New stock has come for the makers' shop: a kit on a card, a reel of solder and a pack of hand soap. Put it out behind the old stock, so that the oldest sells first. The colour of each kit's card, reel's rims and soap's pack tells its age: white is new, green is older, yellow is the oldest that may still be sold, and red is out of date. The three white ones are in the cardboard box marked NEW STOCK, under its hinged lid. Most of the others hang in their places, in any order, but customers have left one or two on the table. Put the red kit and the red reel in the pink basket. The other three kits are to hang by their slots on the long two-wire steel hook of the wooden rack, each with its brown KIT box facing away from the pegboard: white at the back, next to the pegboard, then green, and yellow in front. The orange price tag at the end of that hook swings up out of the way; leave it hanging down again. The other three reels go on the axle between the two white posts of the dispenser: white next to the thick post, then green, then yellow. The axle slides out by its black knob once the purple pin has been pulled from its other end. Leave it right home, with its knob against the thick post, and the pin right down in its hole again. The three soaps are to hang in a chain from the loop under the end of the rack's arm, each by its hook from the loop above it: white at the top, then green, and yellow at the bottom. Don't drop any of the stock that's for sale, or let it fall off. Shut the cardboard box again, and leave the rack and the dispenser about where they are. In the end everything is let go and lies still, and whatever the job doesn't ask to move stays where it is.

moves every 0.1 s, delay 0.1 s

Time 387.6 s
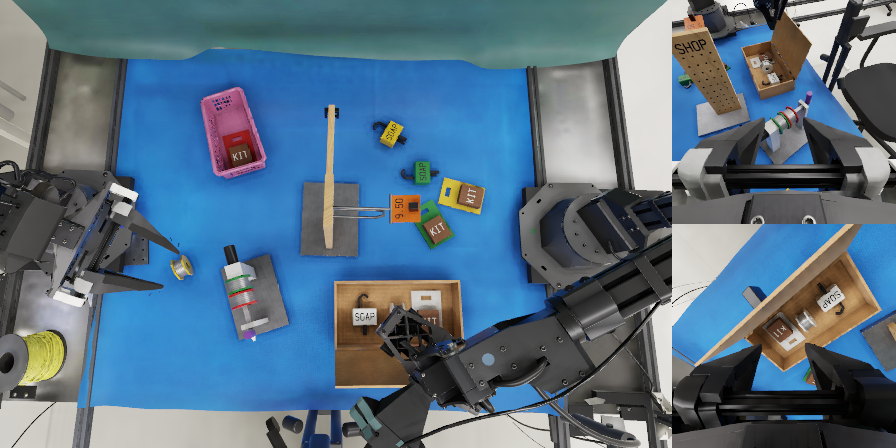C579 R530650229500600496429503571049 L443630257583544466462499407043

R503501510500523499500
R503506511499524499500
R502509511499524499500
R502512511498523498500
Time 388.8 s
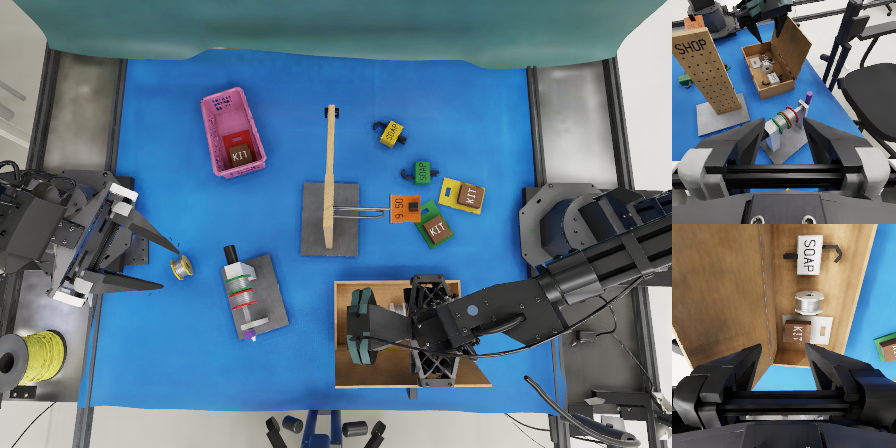C579 R532665234500599487507512599049 L443630257583544466462499407043

R507512509499523498500
R508508508500523498500
R508505507501523498500
R508502505502524498500
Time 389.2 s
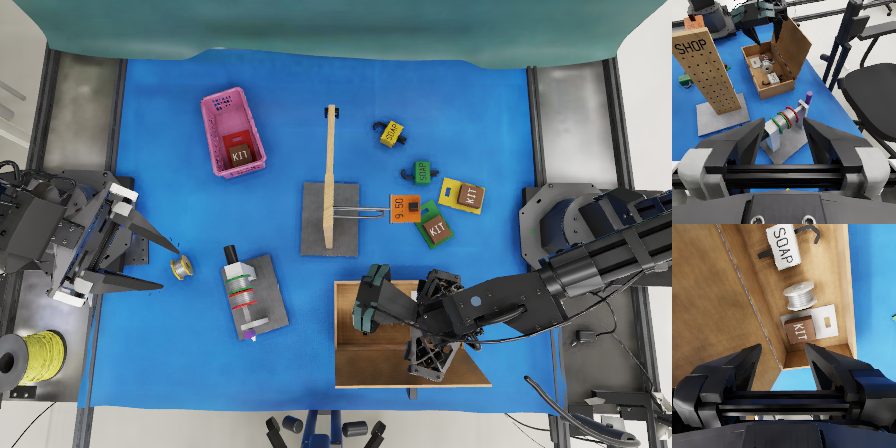C579 R534668235499599486536513592049 L443630257583544466462499407043

R508499504502523499500
R509498502503521499500
R509498502503521498500
R508498502504521498500
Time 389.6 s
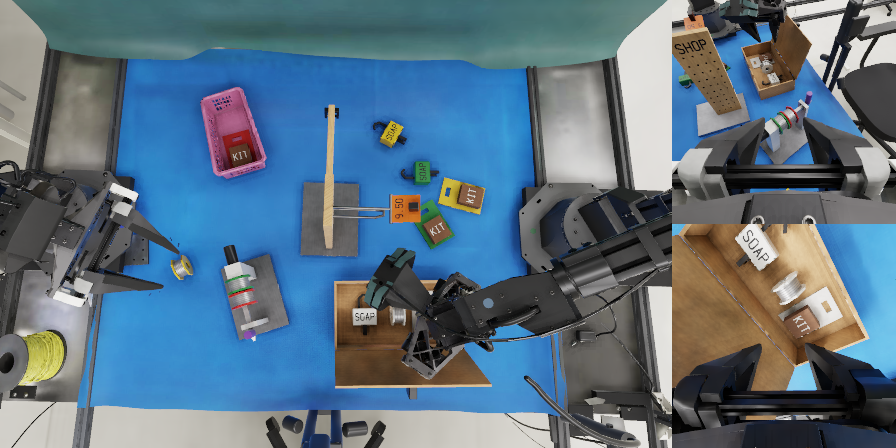C579 R536667235497599489562511578049 L443630257583544466462499407043

R508498503504522498500
R508500502504521498500
R507502503504521498500
R507506503504521498500
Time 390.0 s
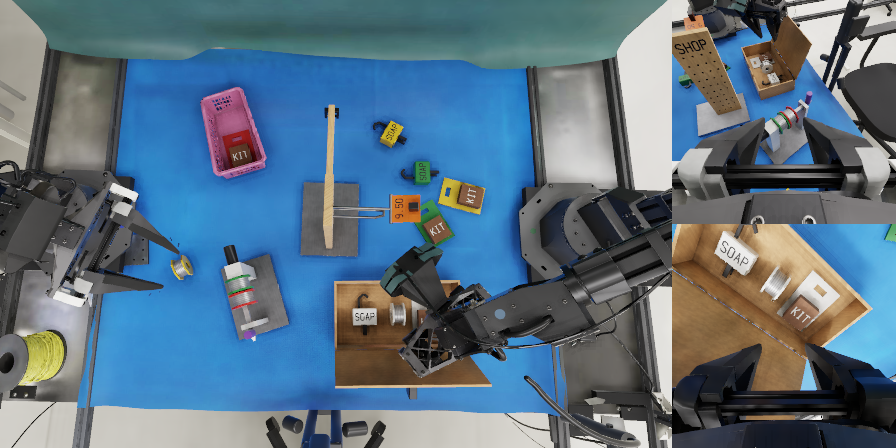C579 R537666234497600493582507557049 L443630257583544466462499407043

R507508504504522498500
R507511504503522498500
R506514505503521497500
R506517505503520497500
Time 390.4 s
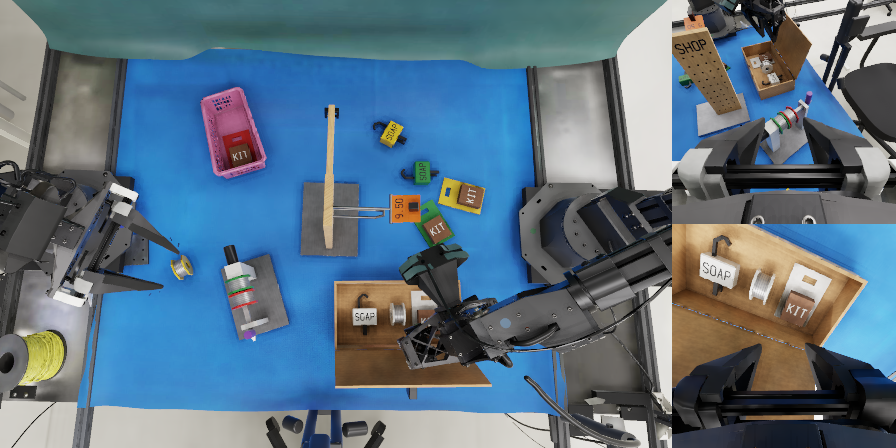C579 R538667234496600495595505532049 L443630257583544466462499407043

R506519506504518496500
R506517505504514497500
R506516506504511497500
R506515506503510497500
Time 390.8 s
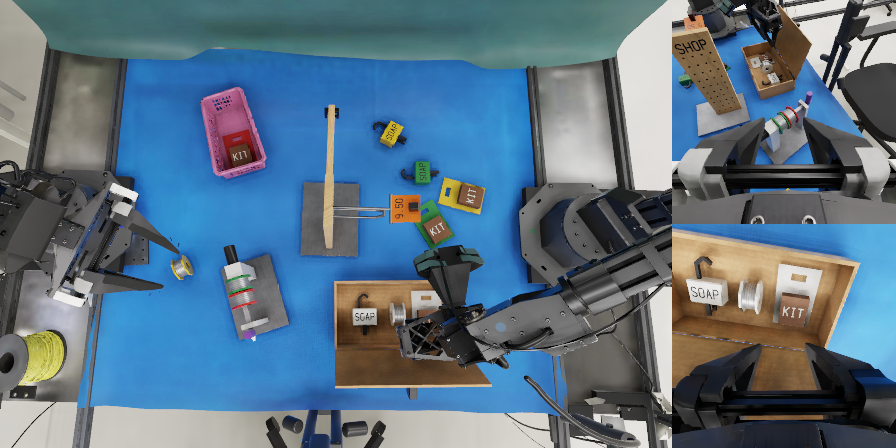C579 R539671234497600497599503512049 L443630257583544466462499407043

R507516506503510497500
R506515506503511497500
R506513506503507497500
R505510506503503498500
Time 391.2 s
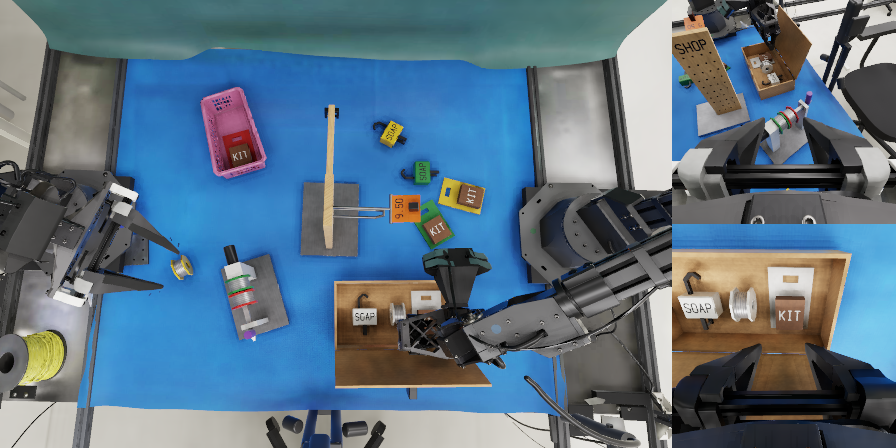C579 R539673234499600498600501500049 L443630257583544466462499407043

R505508506503500498500
R505507506503500498500
R505507505502500498500
R505506505
R505507505
R505507506503500498500
R504506505502500498500
R505507505502500498500
R505507505502500498500
R505506505502500498500
R505506506502500498500
R505506505503500498500
R505506505502500498500
R504506505
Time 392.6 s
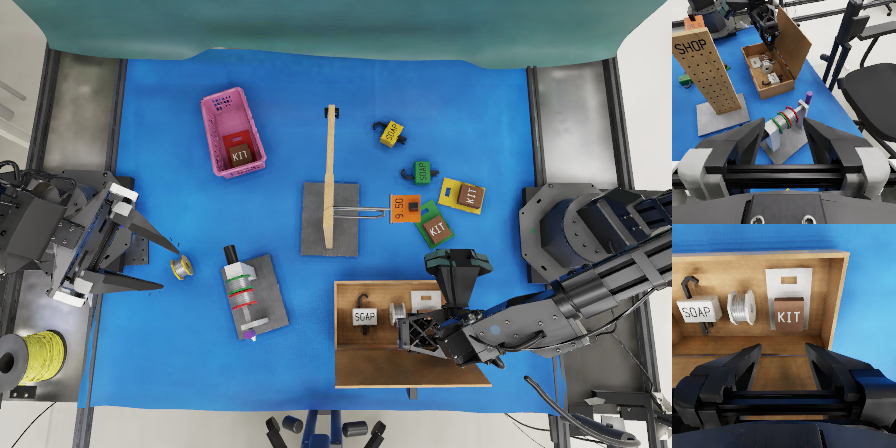C579 R540674234498600498600502499049 L443630257583544466462499407043

R504506505
R505506506502499498500
R505506506502500498500
R504506506503500498500
R504506506503499498500
R504506505
R504506505
R504506505
R504506505
R504506505
R507512509
R509516513
R511518515
R508513512
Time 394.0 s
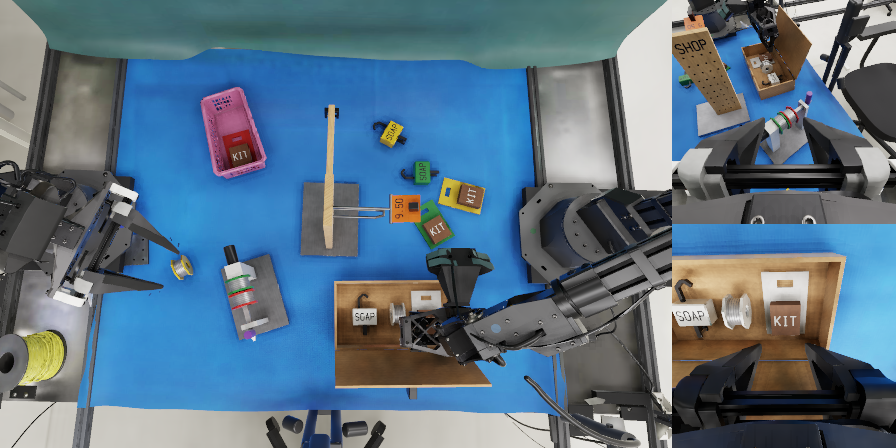C579 R541677235499600499600501500049 L443630257583544466462499407043

R505509510
R504506508
R500499503
R496492498
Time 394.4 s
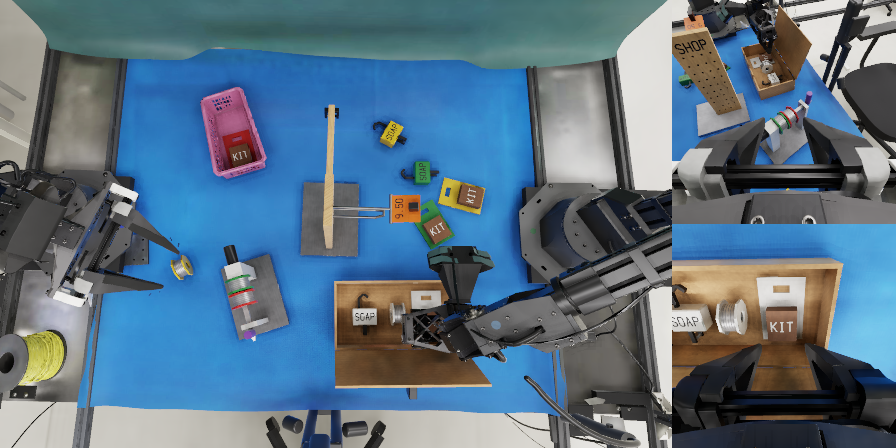C579 R542677236499600499600501500049 L443630257583544466462499407043

R496493498
R497497500
R499501502
R500503502
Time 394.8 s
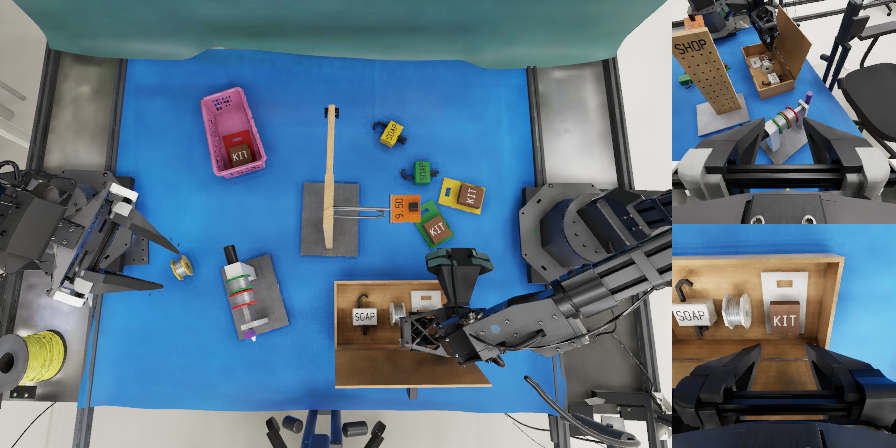C579 R541675235500600499600500500049 L443630257583544466462499407043

R500502502
hold
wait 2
R502510504503501499500
R503517506505501499500
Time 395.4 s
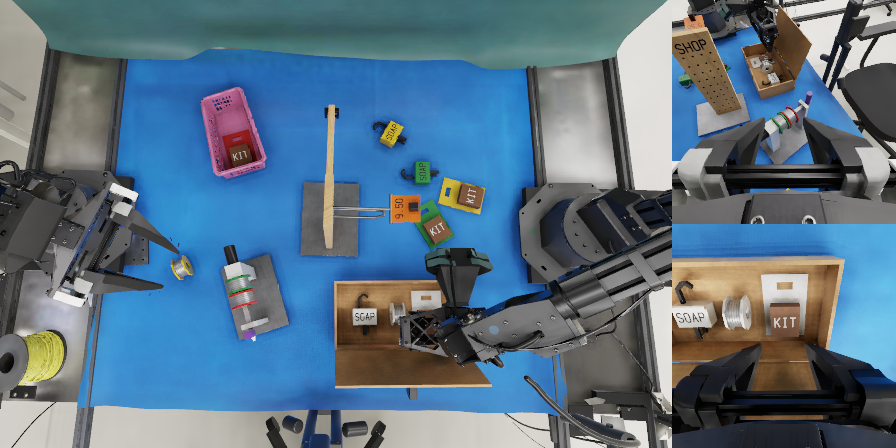C579 R541676236500600501600500499049 L443630257583544466462499407043

R504519507506501499500
R506514506505500499500
R506513506505500499500
R505513506505500499500
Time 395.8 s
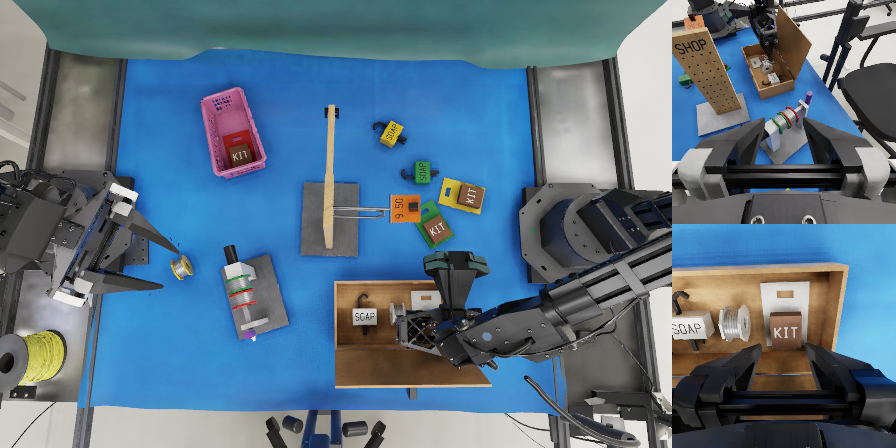C579 R540680236500600506600500498049 L443630257583544466462499407043

R505514506505500499500
R506514506505500498500
R506512507504500498500
R506509505503499499500
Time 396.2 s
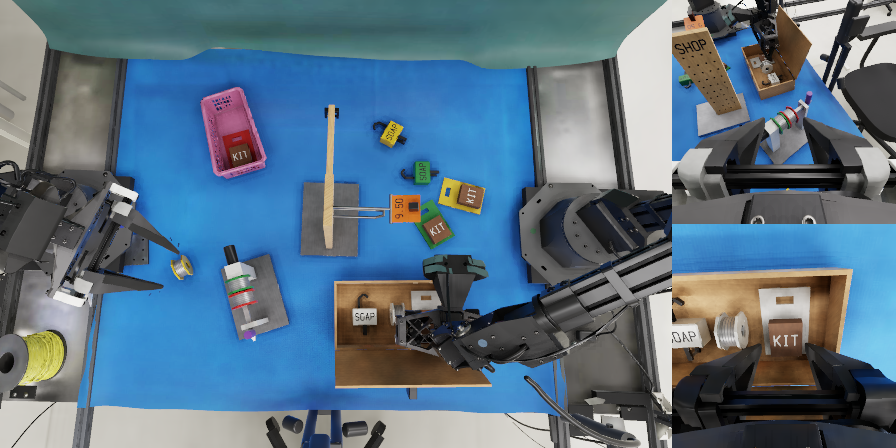C579 R541684237500599511600500498049 L443630257583544466462499407043

R505506504
R504502502
R502500500500500500500
hold
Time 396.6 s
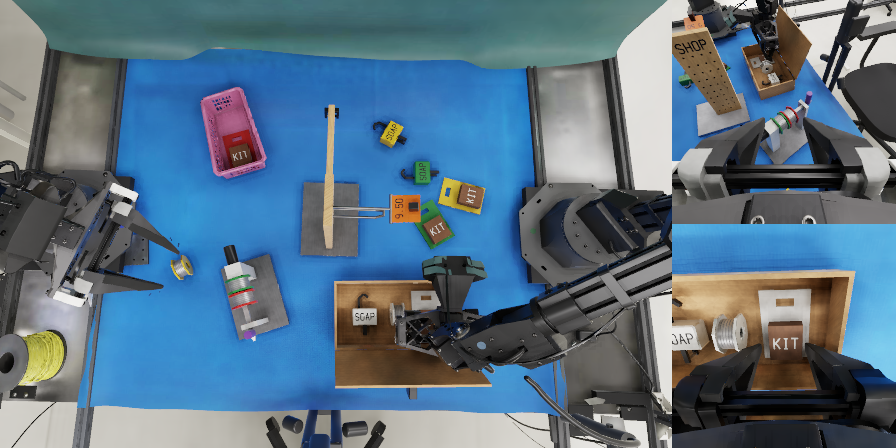C579 R541684237500599512600500498049 L443630257583544466462499407043

hold
R502500501
R502500501
R502500501
R502500501
R502500501
R502500501
R502500501
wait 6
R501505501
R503508503501500499500
R504510504
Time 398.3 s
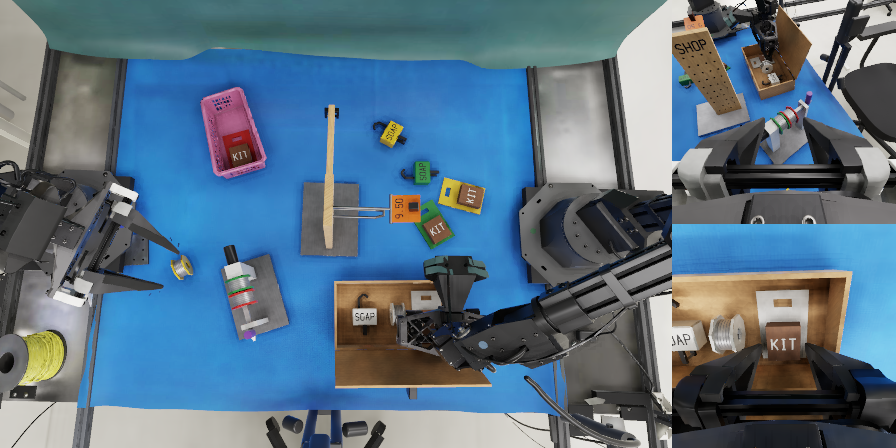C579 R541685237500599511600501498049 L443630257583544466462499407043

R503511502
R502513502
R501512502
R501509502
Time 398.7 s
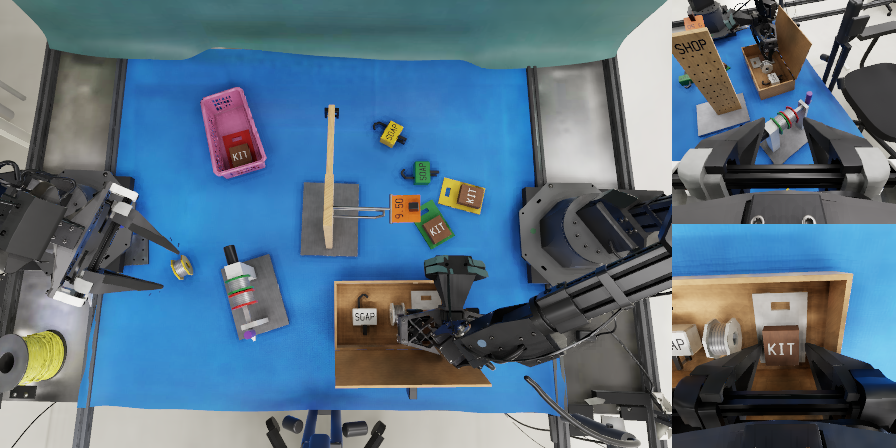C579 R542687238500599511600500498049 L443630257583544466462499407043

R501507502
R500504501
R498503500501500500500
R498503500
R498503500
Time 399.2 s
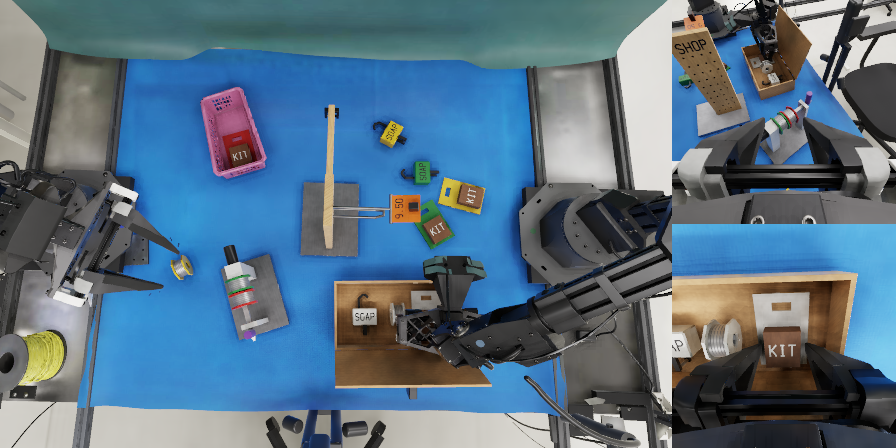C579 R541687238499599511600501498049 L443630257583544466462499407043

R499503499
R499503500
R499503500
R499503500
R499503500
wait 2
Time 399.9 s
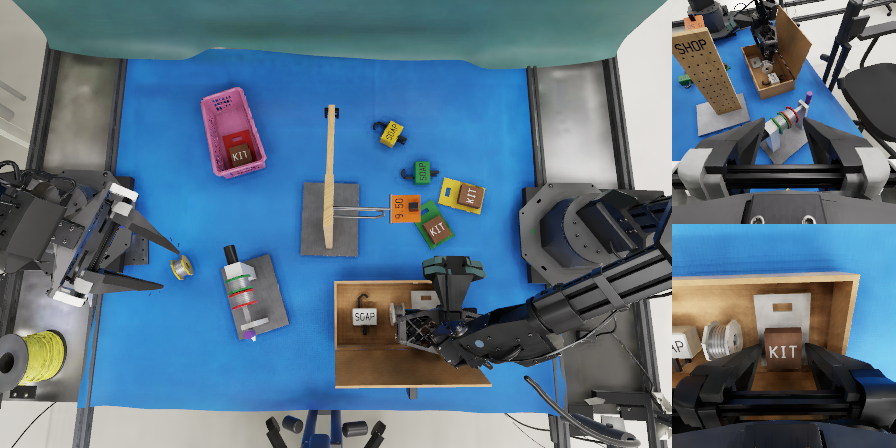C579 R541688238499599512600501498049 L443630257583544466462499407043

hold
hold
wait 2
R500499499500500500492
R500500500500500500492
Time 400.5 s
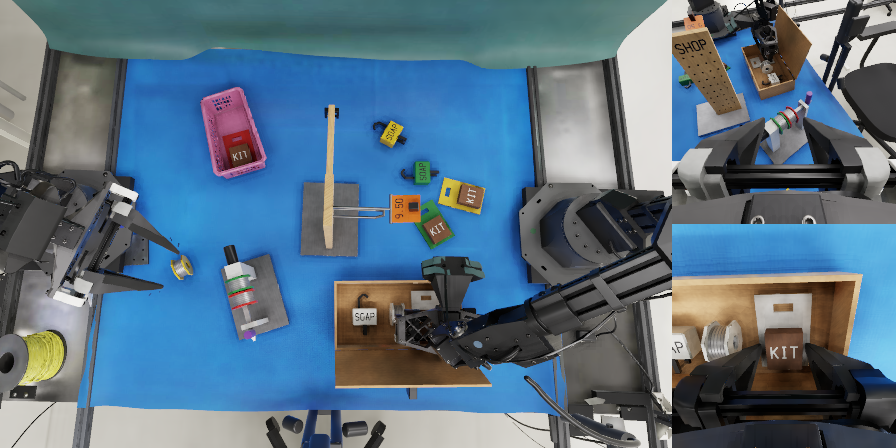C579 R541688238499599512600501498046 L443630257583544466462499407043

R500500499500500500484
R499499499499500500484
R499498499499500500484
R499499500500500500492
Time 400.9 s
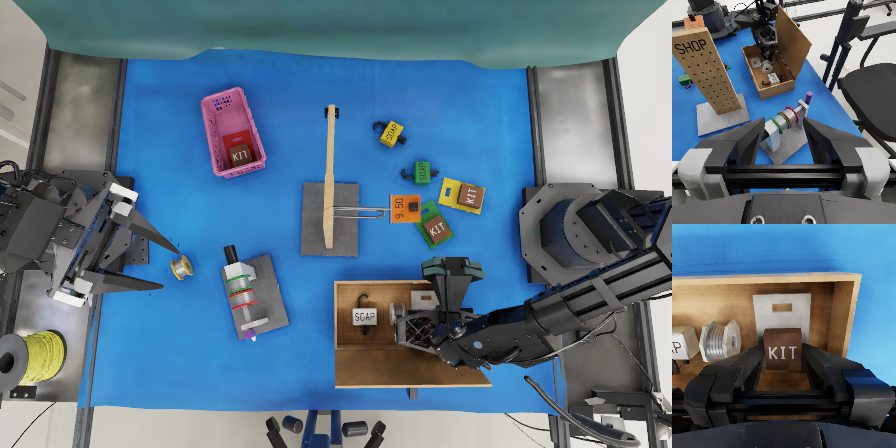C579 R541688238500599512600501499038 L443630257583544466462499407043

R498499500500500500492
R499499500500500500492
hold
R498498499
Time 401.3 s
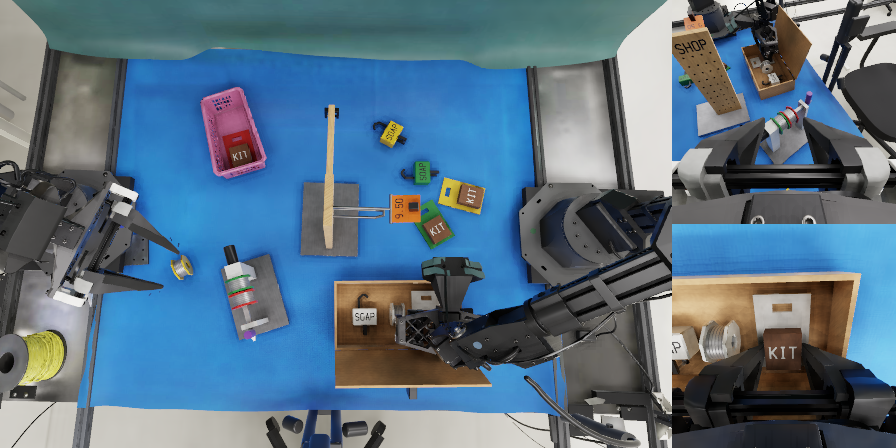C579 R541688238500599512600500498038 L443630257583544466462499407043

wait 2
R499485499
R499471499
R497460498498497504490
R495456498498495507490
R493463498498491511490
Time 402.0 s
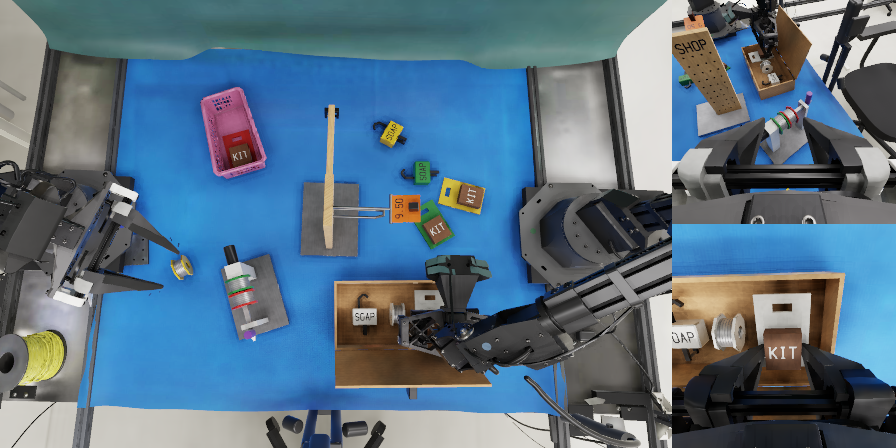C579 R541679238498599512600502500038 L443630257583544466462499407043

R491470498497487515490
R491478502496485517490
R493483506496485517490
R492485510496486517490
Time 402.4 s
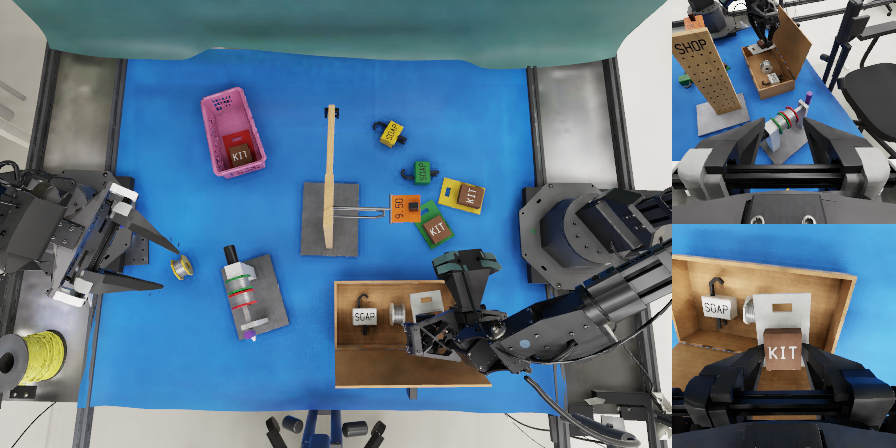C579 R538670237479598506597520515038 L443630257583544466462499407043

R490486513496486517490
R489488519496486517490
R488490523496487517490
R486492526497488518490
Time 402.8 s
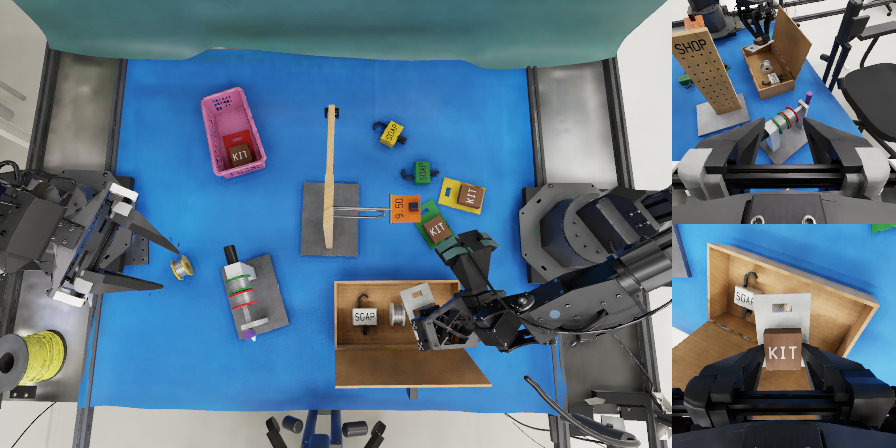C579 R535666241460592496587539530038 L443630257583544466462499407043

R486494528497489519490
R487497529500490520490
R487499531501491520490
R489501530504490520490
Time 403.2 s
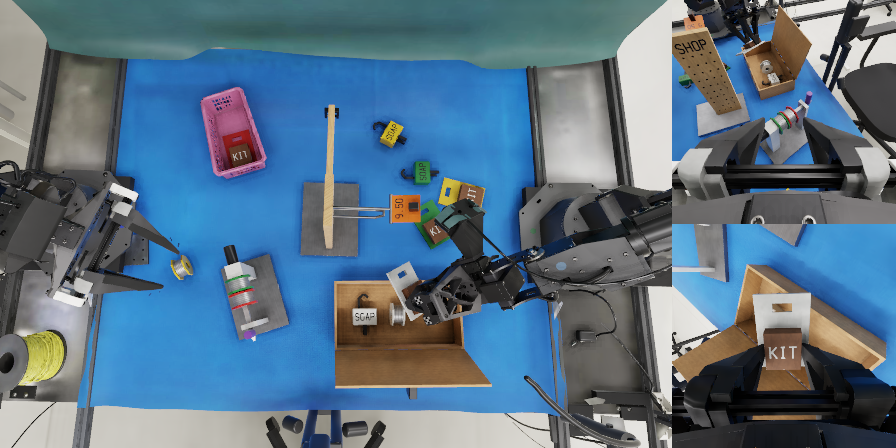C579 R530664251441580488570558541038 L443630257583544466462499407043

R490501531505492520490
R492504530508492519490
R494505529510492519490
R496509526512492517490
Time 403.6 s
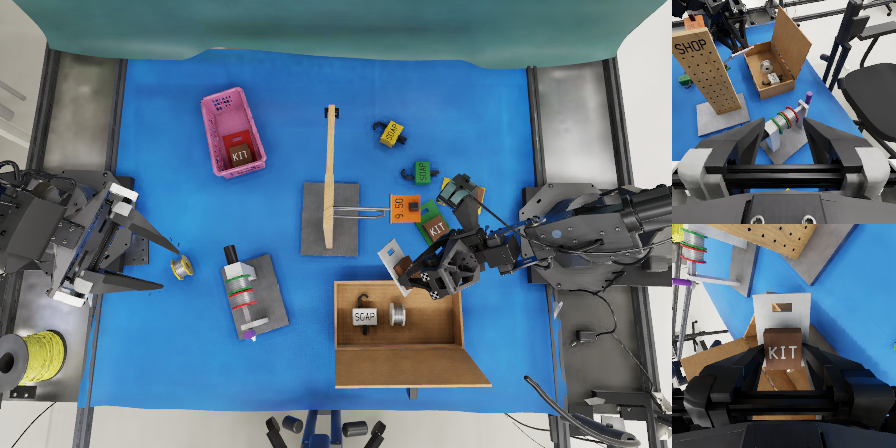C579 R526665261426566487550567555038 L443630257583544466462499407043

R498511524511493516490
R500512519512494514490
R502512516513494513490
R507512512514494512490
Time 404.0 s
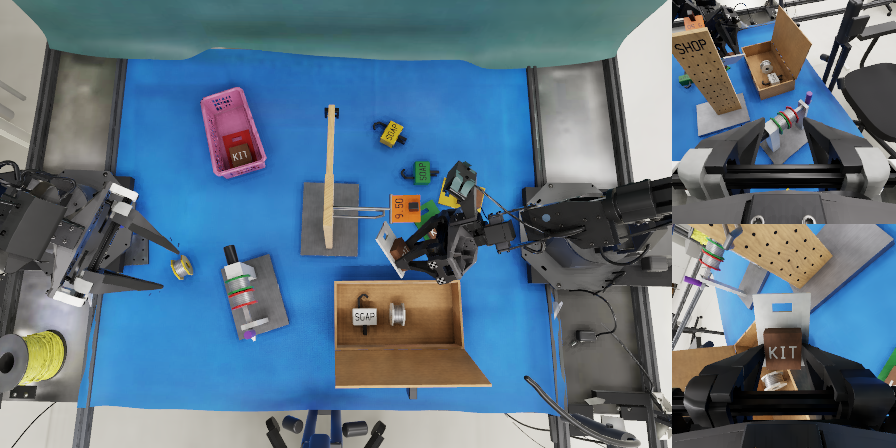C579 R525668267416553488532565569038 L443630257583544466462499407043

R509511512515496512490
R512508511516497511490
R514505509517498511490
R515500509517498511490
